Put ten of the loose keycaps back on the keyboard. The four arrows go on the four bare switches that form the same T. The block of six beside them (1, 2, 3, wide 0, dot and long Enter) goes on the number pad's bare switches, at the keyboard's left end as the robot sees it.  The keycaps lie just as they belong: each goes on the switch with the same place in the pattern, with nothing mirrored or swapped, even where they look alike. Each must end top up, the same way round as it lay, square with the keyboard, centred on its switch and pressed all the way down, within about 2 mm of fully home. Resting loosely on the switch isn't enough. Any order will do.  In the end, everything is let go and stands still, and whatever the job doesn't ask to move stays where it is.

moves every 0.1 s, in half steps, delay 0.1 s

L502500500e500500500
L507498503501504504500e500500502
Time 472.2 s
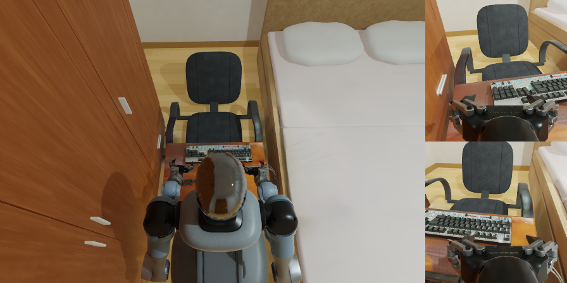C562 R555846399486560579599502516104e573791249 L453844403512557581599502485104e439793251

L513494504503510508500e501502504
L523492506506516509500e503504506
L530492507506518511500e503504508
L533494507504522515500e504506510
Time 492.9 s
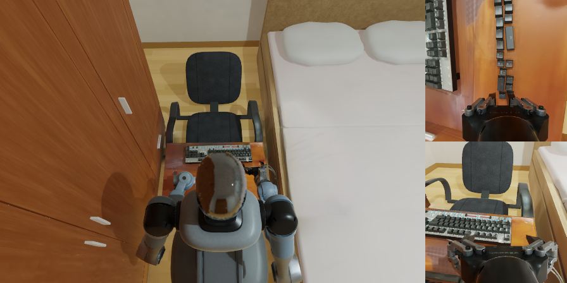C562 R555846399486560579599502516104e573791249 L453872376490595531502531405022e429799269

L496510488488502500500
L493508493490502500500
L495508493490502500500
L493508493488502500500
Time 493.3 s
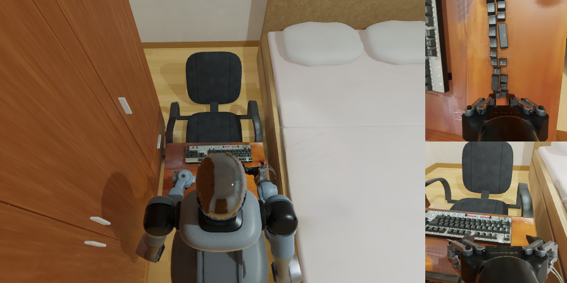C562 R555846399486560579599502516104e573791249 L453874374491597523501523403022e429799272

L495508493490502500500
L495504497494502501500
Le485498510
Le487498508
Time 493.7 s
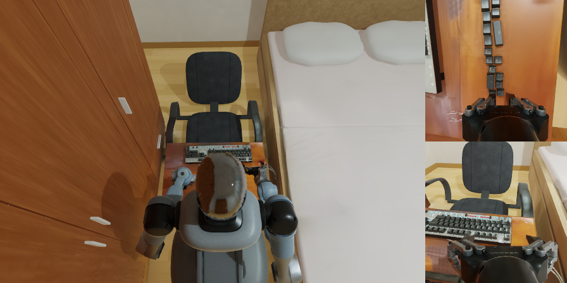C562 R555846399486560579599502516104e573791249 L452875372491598518500518402022e428800274

hold
hold
hold
L500506502
L500512500
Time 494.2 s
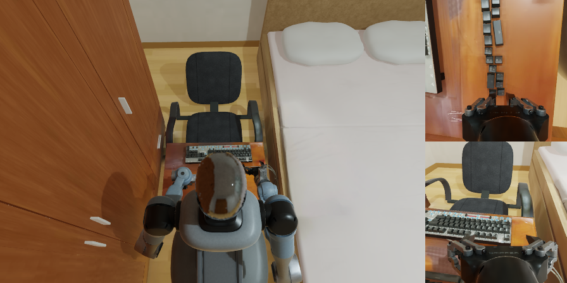C562 R555846399486560579599502516104e573791249 L452876373491598518500518402022e427799275

L500512500
L502510500
L504508499
L502506502
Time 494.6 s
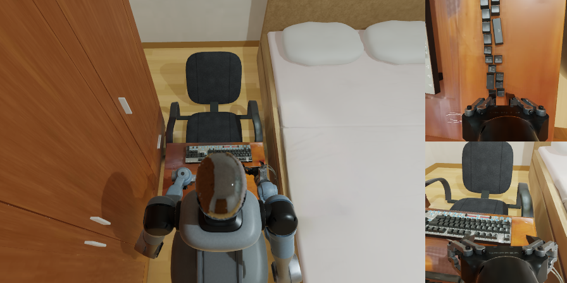C562 R555846399486560579599502516104e573791249 L451878373491598518500518402022e427799275

L502504502
hold
hold
hold
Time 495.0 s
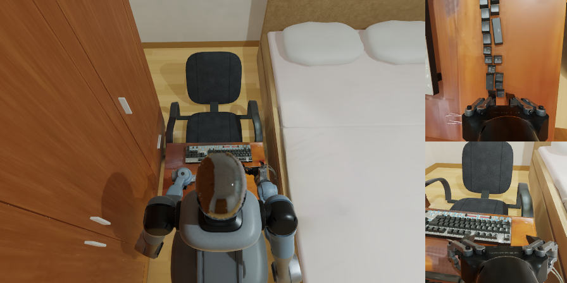C562 R555846399486560579599502516104e573791249 L451878373491598518500518402022e427800275

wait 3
L502500500500500500488
L502500500500500500488
L500500500500500500491
hold
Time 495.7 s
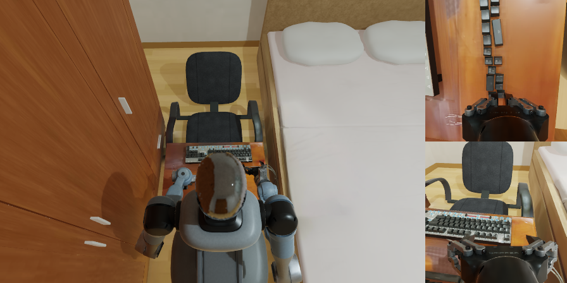C562 R555846399486560579599502516104e573791249 L452878373491598518499518402014e427800275

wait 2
L498484498502500500506
L500470498506500501500
L503450534508500501500
L509440571508502499500
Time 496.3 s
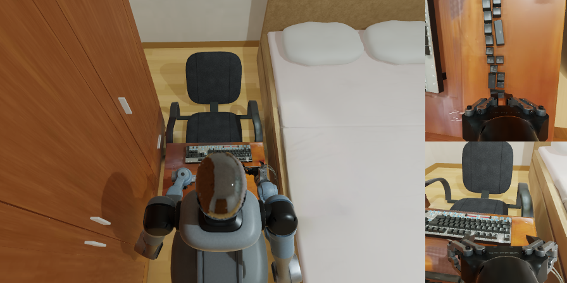C562 R555846399486560579599502516104e573791249 L452875373491598520500520402014e427799276

L508442592510502496500
L509456580508500497500
L507468568504500499500e494504564
L505480542e486498543
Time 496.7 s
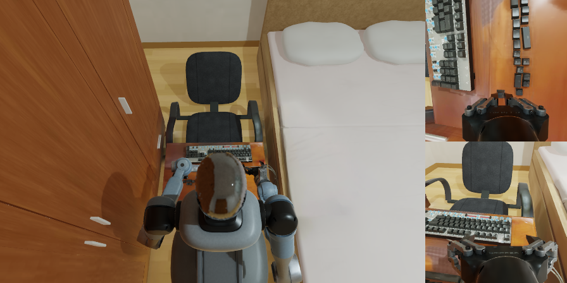C562 R555846399486560579599502516104e573791249 L454865389493597525499525403014e427801286

L503488544
L506492554
L510486575502500498500
L505492546e491494546
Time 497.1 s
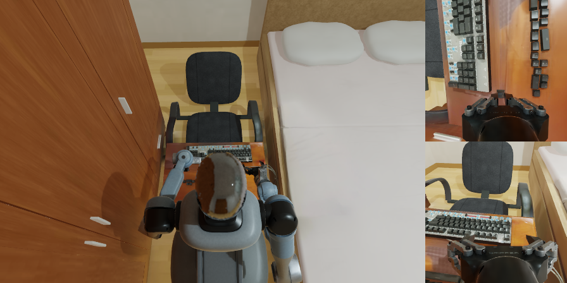C562 R555846399486560579599502516104e573791249 L455862400493596526499526403014e427801297

L503500544e488490553
L503504558496502501500
L508500576494502501500
L506500548
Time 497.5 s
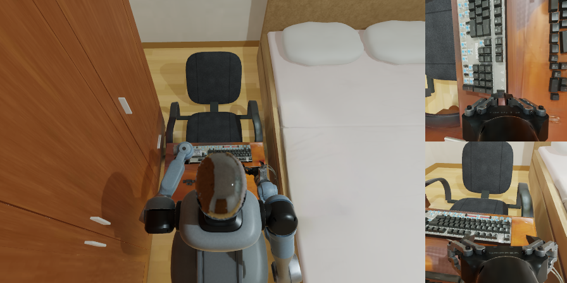C562 R555846399486560579599502516104e573791249 L456861411494597525499525403014e427800309

L507510543492498499500e498482563
L508520549488498500500e498474579
L498514561488498504500
L499514547490500502500
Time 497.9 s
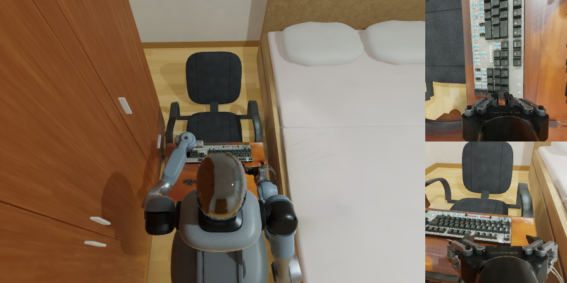C562 R555846399486560579599502516104e573791249 L458863421494598519499519402014e429796323

L505516534488500500500
L502516526488498502500e501470561
L503512522488496502500e497466557
L493510521491498506500
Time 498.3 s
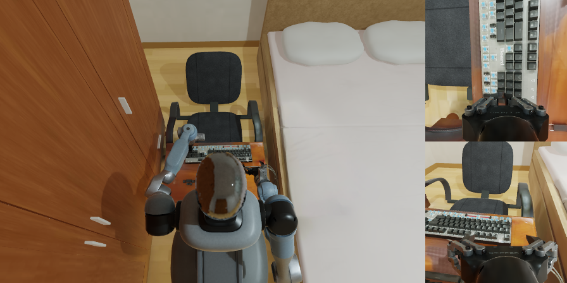C562 R555846399486560579599502516104e573791249 L459866428494599512500512401014e432792335

L497510517492498503500
L504508512492500501500
L502508510494498501500e495474533
L502508512494498501500e491472536
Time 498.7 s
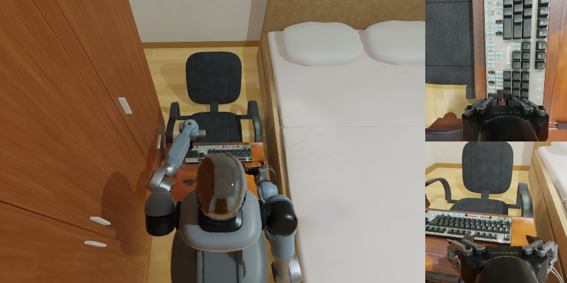C562 R555846399486560579599502516104e573791249 L460868431493600506502506400014e434787343

L492506513495500505500
L495504507
hold
hold
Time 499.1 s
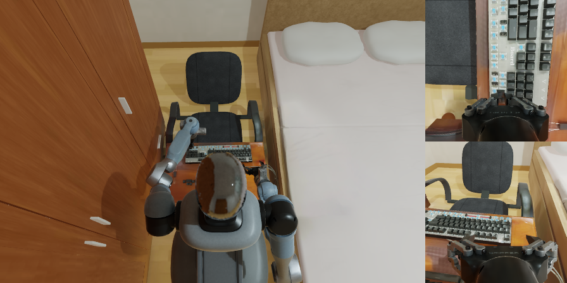C562 R555846399486560579599502516104e573791249 L459868433491600504502504400014e434784347

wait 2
L500504498
L499506496
L499508494
L499508496e485490506
L500506498e481488509
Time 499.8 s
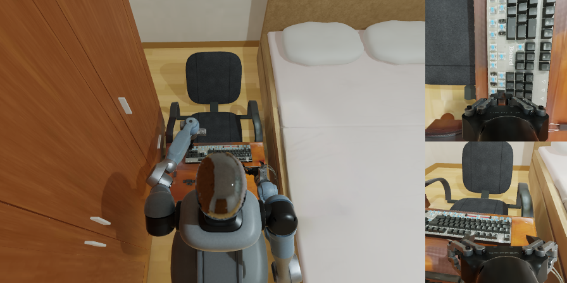C562 R555846399486560579599502516104e573791249 L459869433491600504502504400014e434784347

L498506498
L500508498
L500508498
L500508498
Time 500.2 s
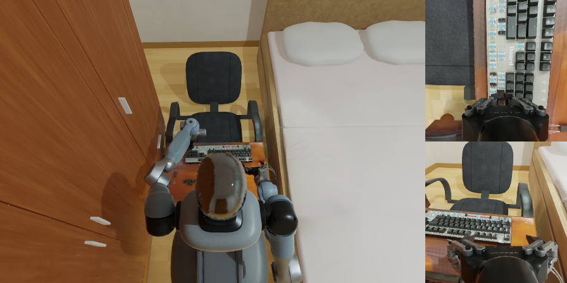C562 R555846399486560579599502516104e573791249 L459871432491600504502504400014e431783348

L499510496e489490508
L500506498e487490508
hold
hold
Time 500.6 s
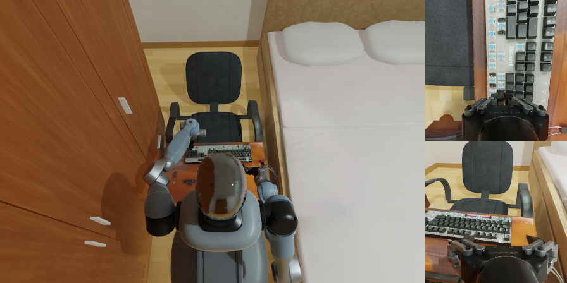C562 R555846399486560579599502516104e573791249 L459872432491600504502504400014e430782348

hold
hold
Le500500500
L500500500e500500502
Le500500502
Le500500502
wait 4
L500500500500498500514
hold
hold
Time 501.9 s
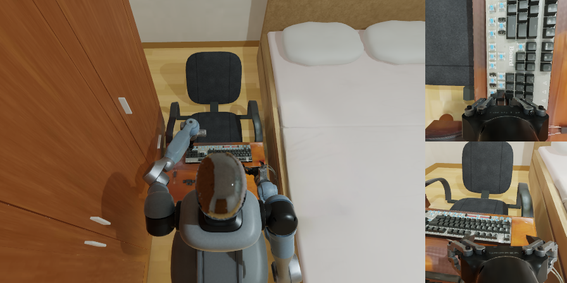C562 R555846399486560579599502516104e573791249 L459872432491599504502504400020e430782349

L502500498498500498494
L501500496498500498492
L500500498500500500493
hold
